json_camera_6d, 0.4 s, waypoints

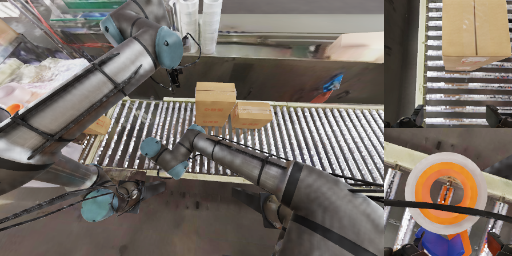R -147 191 694, 3 39 92, -98 21 -5, 88. L -62 -243 558, 20 40 90, -7 92 -39, 88. Camera 740, -4 -39 -92
{"right": {"position": [-0.147, 0.191, 0.694], "rotation": [0.218, 0.896, -0.388, -0.975, 0.214, -0.055], "gripper": 0.088}, "left": {"position": [-0.062, -0.243, 0.558], "rotation": [0.977, -0.013, -0.212, -0.073, 0.917, -0.392], "gripper": 0.088}}

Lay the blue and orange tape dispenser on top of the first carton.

{"right": {"position": [-0.145, 0.194, 0.699], "rotation": [0.219, 0.895, -0.389, -0.975, 0.217, -0.050], "gripper": 0.035}, "left": {"position": [-0.062, -0.243, 0.558], "rotation": [0.977, -0.012, -0.213, -0.074, 0.917, -0.391], "gripper": 0.088}}
